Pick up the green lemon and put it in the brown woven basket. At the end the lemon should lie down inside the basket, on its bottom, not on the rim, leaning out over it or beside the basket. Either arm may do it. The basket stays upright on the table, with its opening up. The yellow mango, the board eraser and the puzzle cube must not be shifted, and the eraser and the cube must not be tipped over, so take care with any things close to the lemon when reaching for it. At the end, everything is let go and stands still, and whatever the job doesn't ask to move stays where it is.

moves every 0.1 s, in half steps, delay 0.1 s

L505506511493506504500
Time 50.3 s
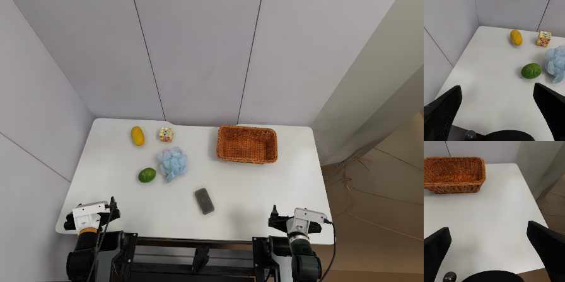C560 R571708303513559580599495488100 L401706305474553581596506527100

L510512525486512509500
L519522547475524516500
L527530568469534519500
L533540585463546518500
L538548596461554517500
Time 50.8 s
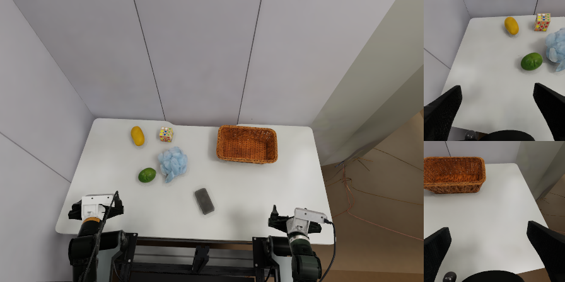C560 R571708303513559580599495488100 L403710312479563574598519512100

L541554600460558513500
L541556602461562511500
L541556603464564504500
L540554606467562499500
L539562602468562493500
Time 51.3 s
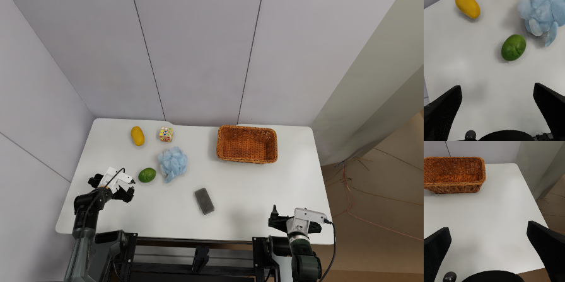C560 R571708303513559580599495488100 L411722329499583556592523467100

L538568596468560487500
L532570579471554482500
L530568563474548477500
L524554536480538476500
L520544518485528477500
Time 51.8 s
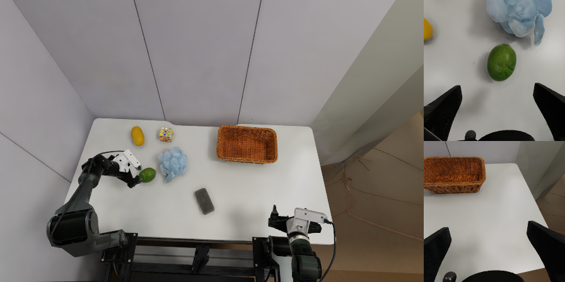C560 R571708303513559580599495488100 L418738349526593527568502427100

L514524507490516484500
L511510504496506491500
L507500503497500495500
L504500501
L504500501
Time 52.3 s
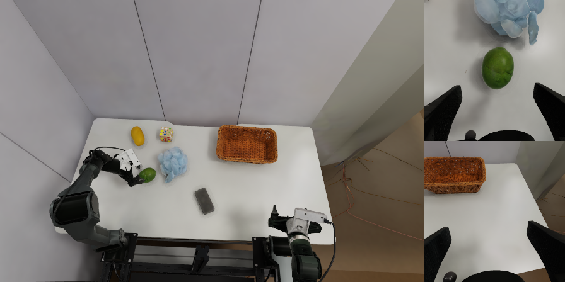C560 R571708303513559580599495488100 L419742350534592520561494421100

L506500499
L504500501
hold
hold
hold
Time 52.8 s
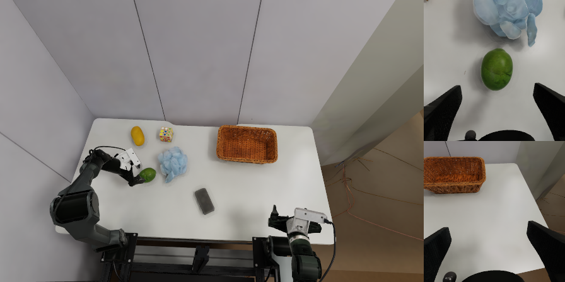C560 R571708303513559580599495488100 L420742350536592519561492421100

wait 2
L511518504503508503500
L522538507505516505500
L532562513508522510500
L534580517509526514500
L528580514507522511500
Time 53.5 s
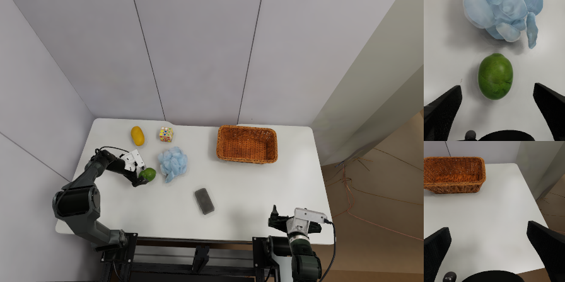C560 R571708303513559580599495488100 L424748352536592517555494417100

L521570512506516507500
L514550507503510505479
L511534504503506503479
L506520499503504503489
L502512498
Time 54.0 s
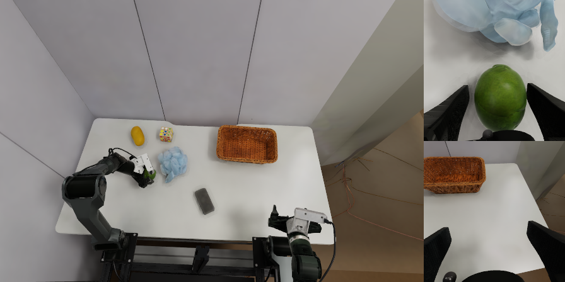C560 R571708303513559580599495488100 L428759354534592517549497413079

L499508496
L499506494
L499506494
L499506494
L499504496
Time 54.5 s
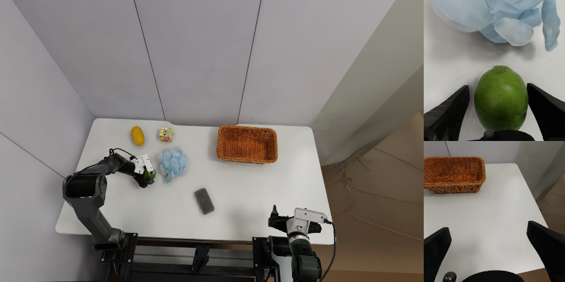C560 R571708303513559580599495488100 L428760354534592517548498412079

L499502496
L500502498
hold
hold
hold
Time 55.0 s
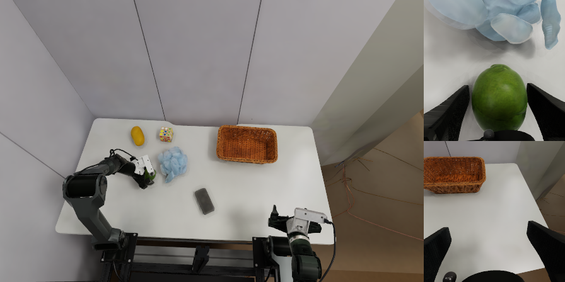C560 R571708303513559580599495488100 L428760354533593517548499412079

L500500500500500500460
L500500500500500500460
L500500500500500500460
L500500500500500500460
L500500500500500500460
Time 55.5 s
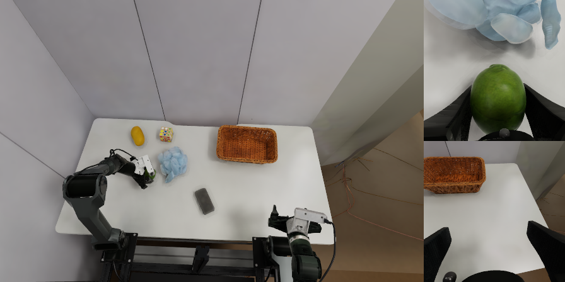C560 R571708303513559580599495488100 L428760354533593517548499412060

L500500500500500500460
L500486500
L502472500
L504444501500498500490
L506420501500496500490
L518392506503488497490
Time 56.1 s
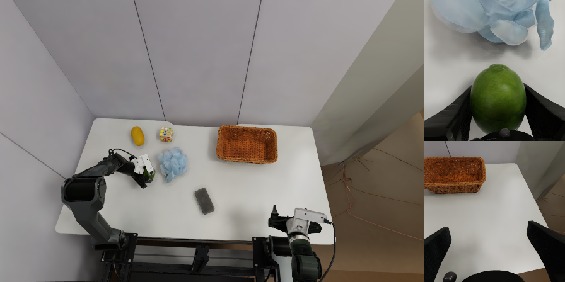C560 R571708303513559580599495488100 L428756354533593518549499413060

L526374507505480497490
L552366515507480494490
L574368520507482492490
L605388528506486490460
L624408532506488490460
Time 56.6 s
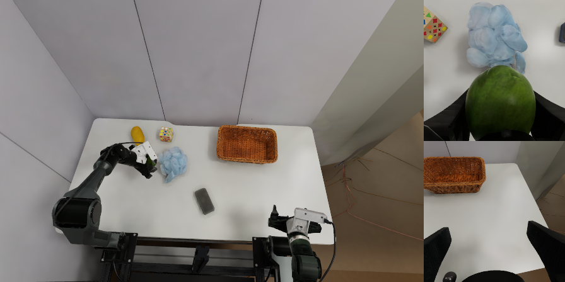C560 R571708303513559580599495488100 L438732357534591526558502418058

L637436537506488489460
L643454542507486486490
L646476548507484484490
L649484553508480482460
L650490557507478478460
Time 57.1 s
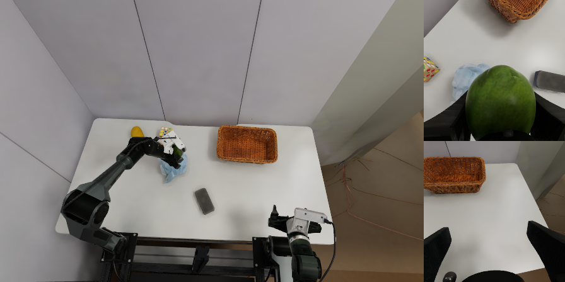C560 R571708303513559580599495488100 L468723363539587530563498422056

L650494559509476475460
L652498558508476474490
L654500558508474472490
L654502558506472470490
L654502558505472468490
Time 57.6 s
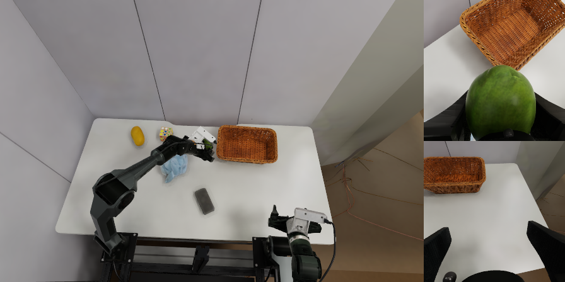C560 R571708303513559580599495488100 L500726372547580538573489432056

L641502555503474469490
L628500550503476469490
L597496542503480475490
L573492535503484479490
L541484526505490487490
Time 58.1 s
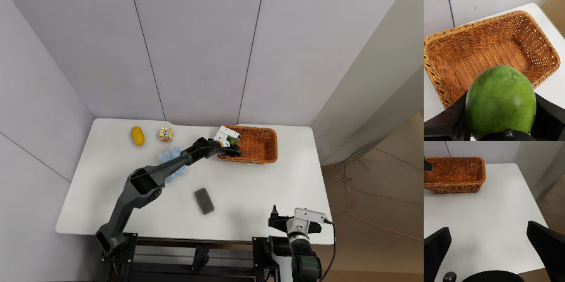C560 R571708303513559580599495488100 L526732379553573544580475445056

L521478520506494490490
L510476516507498494490
L507474513507498494490
L505476513507498494490
L505476511507498496490
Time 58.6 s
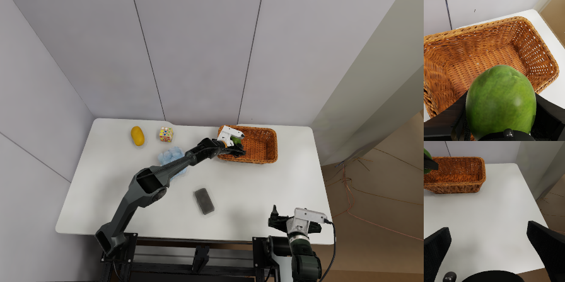C560 R571708303513559580599495488100 L529733381553571546581473448056

L504478509507500496490
L504484507
L503490503
L502492502
L500496500
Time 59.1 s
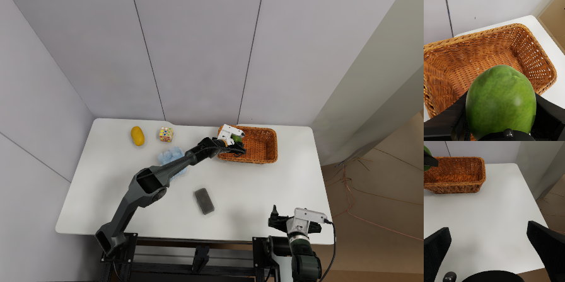C560 R571708303513559580599495488100 L530731382554569548581473448056

hold
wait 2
L513506512503500495490
L526512525504500491490
L545528545509500486490
L556550557509500484490
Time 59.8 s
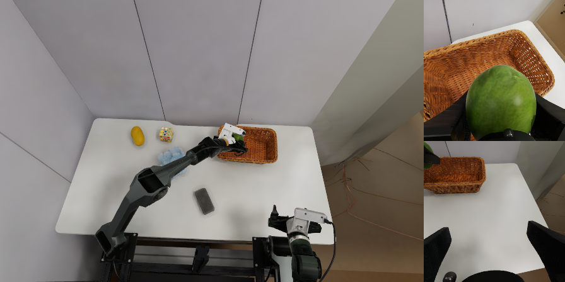C560 R571708303513559580599495488100 L533730385557565550580472446056

L557580565509498484490
L556604567507498484490
L538602553504498489490
L520590536501498494490
L507564521
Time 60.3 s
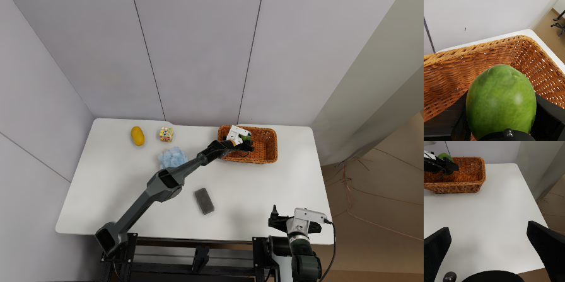C560 R571708303513559580599495488100 L544745396563556554577468444056

L503538514
L500522510
L500514508
L497512507
L497510505
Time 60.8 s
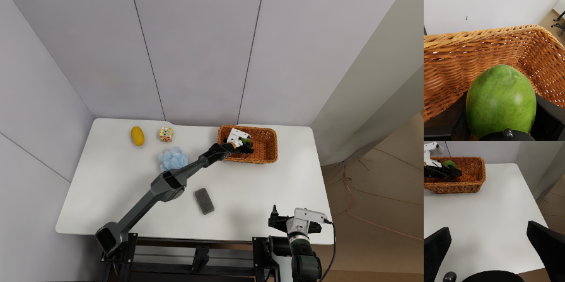C560 R571708303513559580599495488100 L546754398563556554576467444056

L495508505
L495508505
L495510505
L497508505
L498506502
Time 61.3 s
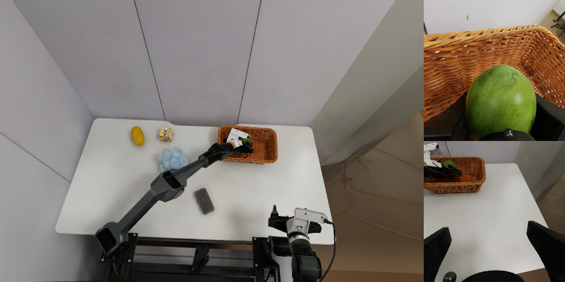C560 R571708303513559580599495488100 L545754398563556554576467445056

hold
hold
hold
L500496498498500500540
L500494498498500500540
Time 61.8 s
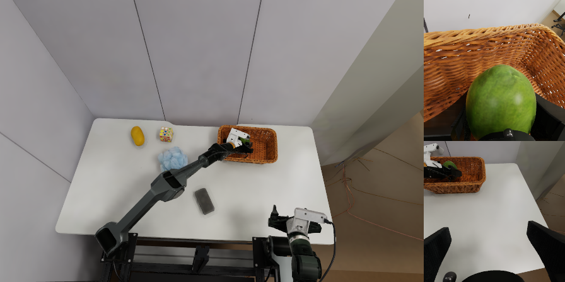C560 R571708303513559580599495488100 L545755398563556554577467445059

L496470493498500502532
L493450487497500503513
L482412475495500505500
L474386467495502507500
L463382461492502512500
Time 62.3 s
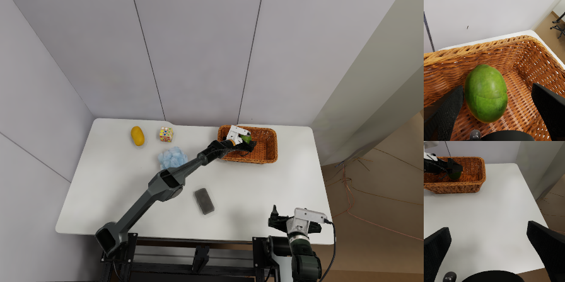C560 R571708303513559580599495488100 L544745397563556554577465446095

L456388460491500514500
L455420465489500515505
L457450471489498515505
L469484482490498512500
L479506490492498510500
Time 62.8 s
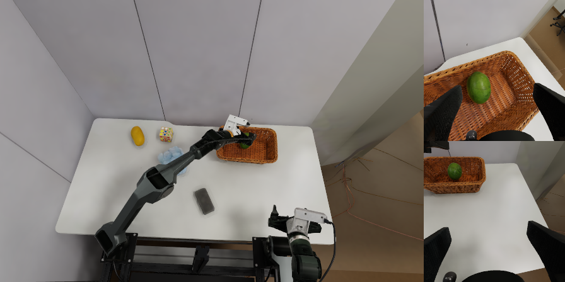C560 R571708303513559580599495488100 L538722391561560551578467447099

L486514493494500510500
L489512496497500507500
L491510498
L493508497
L493506497
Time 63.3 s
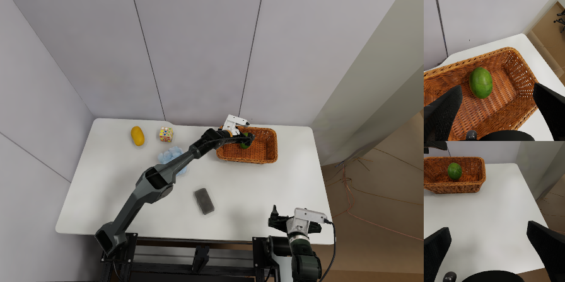C560 R571708303513559580599495488100 L537723390559563550579468448099

L495504497
hold
hold
hold
hold
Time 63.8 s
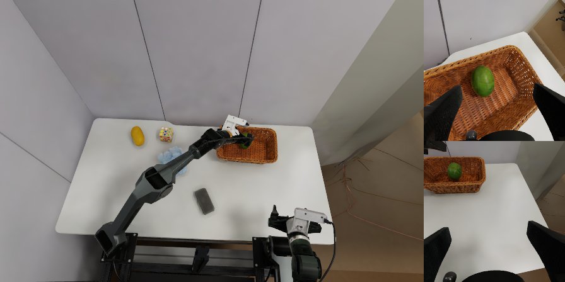C560 R571708303513559580599495488100 L536723390558564550579469448099

hold
hold
hold
hold
hold
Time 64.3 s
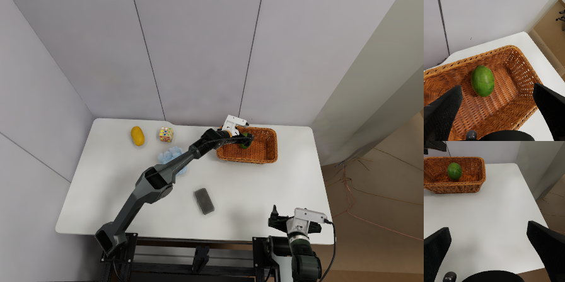C560 R571708303513559580599495488100 L536723390558564550579469448099

hold
hold
hold
hold
hold
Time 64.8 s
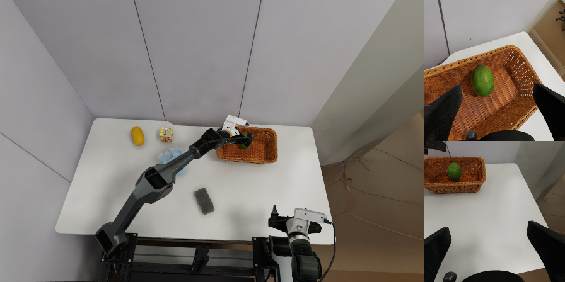C560 R571708303513559580599495488100 L536723390558564550579469448099

done
